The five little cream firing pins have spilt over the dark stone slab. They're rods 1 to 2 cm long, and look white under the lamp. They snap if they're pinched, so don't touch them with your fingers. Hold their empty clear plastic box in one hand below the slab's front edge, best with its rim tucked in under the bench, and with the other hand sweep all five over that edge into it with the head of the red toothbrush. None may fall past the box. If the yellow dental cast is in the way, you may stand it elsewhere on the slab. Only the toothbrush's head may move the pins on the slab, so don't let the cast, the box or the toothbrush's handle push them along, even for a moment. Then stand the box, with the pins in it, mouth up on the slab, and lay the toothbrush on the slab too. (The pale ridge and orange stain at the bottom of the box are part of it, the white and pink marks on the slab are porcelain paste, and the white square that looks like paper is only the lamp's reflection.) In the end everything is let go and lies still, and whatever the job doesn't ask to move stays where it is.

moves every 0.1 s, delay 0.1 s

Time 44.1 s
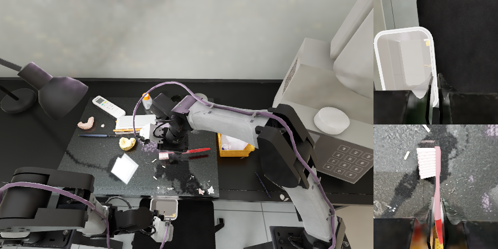C554 R485657332468595500497499600009 L470697283564575516488530405006

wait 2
R499506501501502500492 L506501500
R499513501501504500492 L511501499
R500519500500505500492 L516501499
R500525500500506499492 L518502499
R501523498500506499492 L509505498
R500517496501505499492 L501507498500500504495
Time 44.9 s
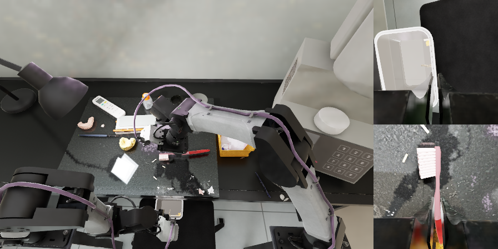C554 R484661332468595500498499600009 L477695283567572516489531406006

R500510492501505499492 L495509498500499504495
R499506490502504499492 L495509498500499504495
R499505483501504499492 L496508498500499504495
R500504476500503499492 L496508499500499504495
R501505470499503498492 L496507500500499503495
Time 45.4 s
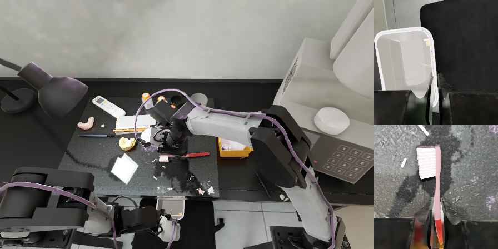C554 R484662331468595502501499600009 L477695283566573516488531406006

R502505466498503498492 L497506500
R503504465498503498492 L496506500
R505504465498503498492 L497506499
R505504467498499498492 L497505499
R506504470498496498492 L498503499
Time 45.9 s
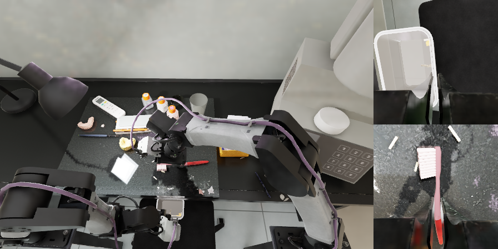C554 R483662321468595501499499600009 L476696283565575516488530406006

R506504471498493498492
R507504470498491498492
R507504468498489498492
R508504467498487498492
R508504468498486499492
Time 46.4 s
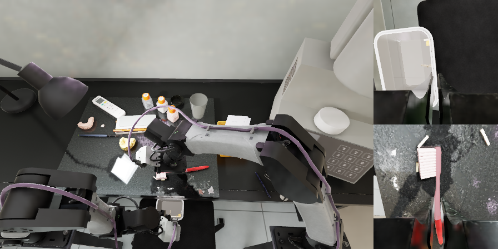C554 R483662314468595498490499599009 L476697283565575516488530405006

R509504469498486499492
R510504469498486499492
R510504468498487499492
R511504466498490499492
R512504465498493499492
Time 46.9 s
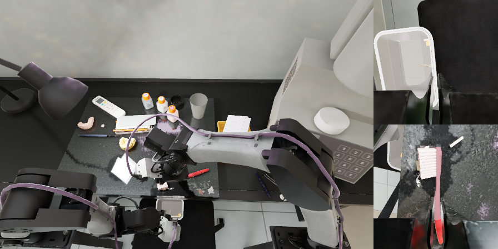C554 R484662307469595494475498597009 L476697283564575516488530405006

R511497471498496499492
R509490479498498499492
R507479487
R508468491
R502468502500503500492
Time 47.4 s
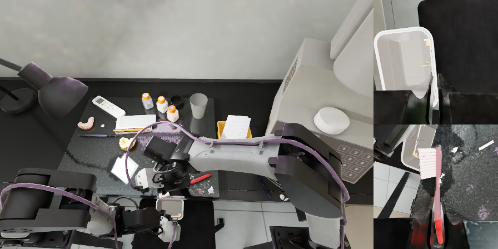C554 R487662301472596490471502596009 L476697283564575516488530405006

R493470513501505502492
R486477526502508504492
R485486533501511502492
R491498529500511499492
R495505525499511497492 L495500501
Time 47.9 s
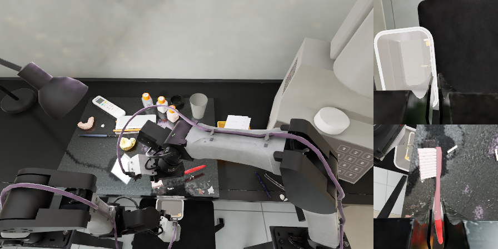C554 R479653311466594495477497597009 L476697283564575516488530405006

R497505519499510497492 L492500501
R495501520500509498492 L489500501
R495499517501509499492 L490499501
R498499515501508498492 L494497501
R501502513501507498492 L495496502
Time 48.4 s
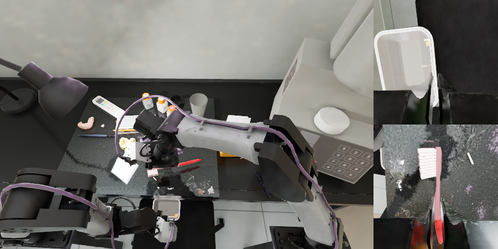C554 R476655318466594496484499599009 L472698283563576516488530405006

R502503512501506498492 L495495502
R504504511501505497492 L494495502
R504504512501505498492 L495494503
R503504512501505498492 L496494503500500497495
R503503510502504498492 L497493503500500497495
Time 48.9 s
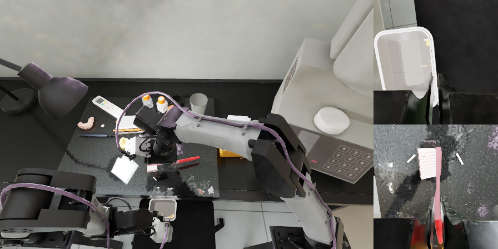C554 R475656321467594496487499599009 L468698282562577516487530405006

R502502508502504498492 L500493502500501497495
R503501505502503498492 L502492502500501497495
R503500504502503499492 L504492502500501496495
R503500504502503498492 L504492502500501496495
R503500504502503498492 L504492502500501496495
